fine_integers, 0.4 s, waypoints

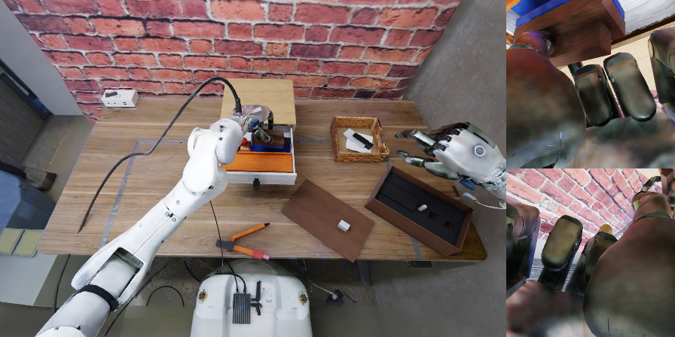R 491 -331 385, 44 73 -52, -38 -38 -84, 34, tips 41 -138 241, 42 -183 241, 32 -140 150, 53 -143 143, 67 -149 120. L 629 -48 249, 11 -47 -88, 99 8 9, 16, tips -4 153 235, -5 181 234, 4 149 142, 22 154 133, 41 162 118. Camera 148 3 833, 52 0 -85, 1 -100 0
49067,-33087,38452,-20149,7008,-2495,3437,4061,-13849,24076,4207,-18321,24125,3165,-14004,14973,5318,-14346,14256,6704,-14911,11971,62874,-4751,24860,18557,19604,-3760,1620,-431,15260,23465,-498,18115,23436,405,14936,14219,2213,15356,13256,4100,16164,11770

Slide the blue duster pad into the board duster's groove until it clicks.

49075,-33097,38460,-20150,7022,-2505,3319,4052,-13822,24087,4207,-18321,24125,3165,-14004,14973,5317,-14346,14256,6704,-14912,11970,62984,-4787,22750,18413,19474,-3978,0,-466,15180,23512,-478,18041,23407,404,14938,14217,2213,15356,13256,4098,16168,11769
